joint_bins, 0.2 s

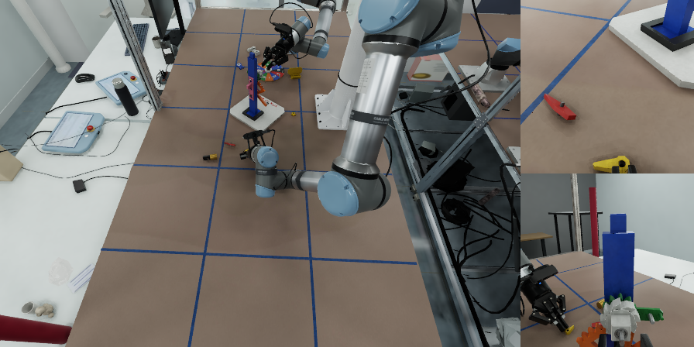R joints 15 -72 101 -7 67 19, 396 -47 250, 59 76 -27, 79 -62 -3, 34. L joints -36 -102 -72 -185 -109 -14, 460 307 20, 27 -65 -71, -92 -38 -1, 11. Camera 383 1114 1006, 2 -57 -82, -100 -4 0

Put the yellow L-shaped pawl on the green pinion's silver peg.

128 128 128 128 128 128 98 128 128 128 128 128 128 0
